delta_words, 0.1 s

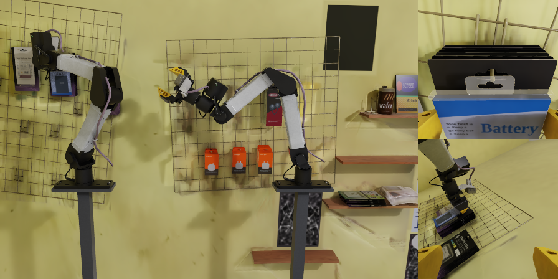R -156 92 1441, -86 -50 12, 52 -81 29, 74. L -607 38 1602, -4 6 100, 100 -2 4, 80. Camera 667, 0 21 98, 100 -1 0

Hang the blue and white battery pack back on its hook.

R right 0 open 1 L right 0 close 11
